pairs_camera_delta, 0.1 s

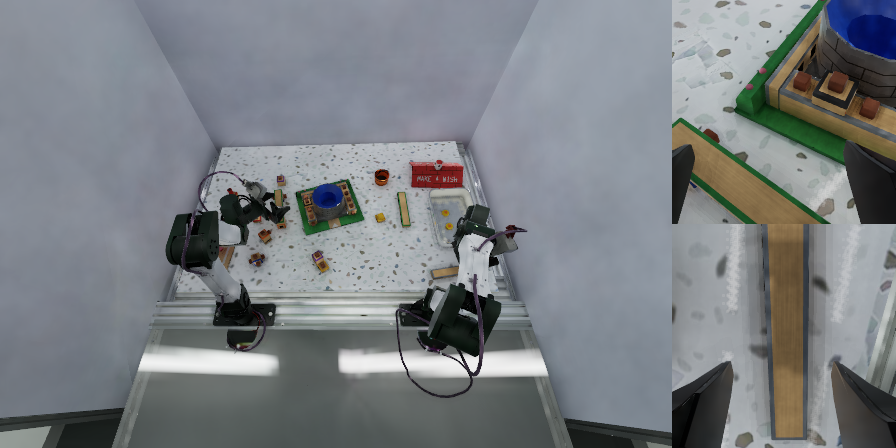R 421 122 896, 55 36 75, 14 85 -51, 57. L -213 -85 1038, 69 -57 45, 72 57 -39, 86. Camera 932, -5 -51 -86

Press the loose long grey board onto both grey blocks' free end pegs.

R: position x=-3 y=+8 z=+6 rotation rx=-0.4 ry=-1.2 rz=-0.4 grip=+1 | L: position x=+0 y=+0 z=+0 rotation rx=+0.0 ry=-0.1 rz=-0.1
